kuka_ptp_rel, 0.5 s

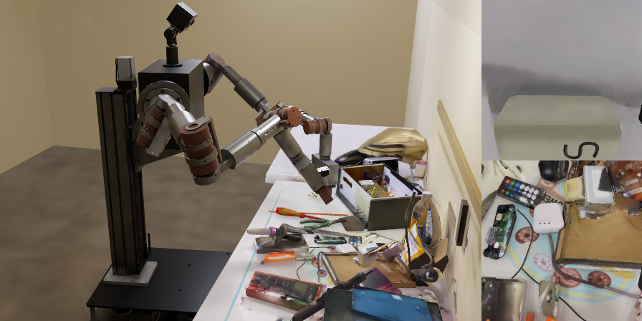R joints -29 14 42 -120 72 77 38, 619 -429 232, 55 16 -82, 29 -96 0, 72. L joints -143 -100 148 -52 -39 90 -88, 649 68 20, 1 0 -100, 43 -90 1, 72. Torso joints 465. Base. Camera 531 -1906 869, -10 93 -34, 99 11 0

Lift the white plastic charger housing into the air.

L: PTP_REL {A1 0.21, A2 -0.33, A3 -0.42, A4 0.48, A5 0.32, A6 0.08, A7 0.19}
L: GRIP(71.7)
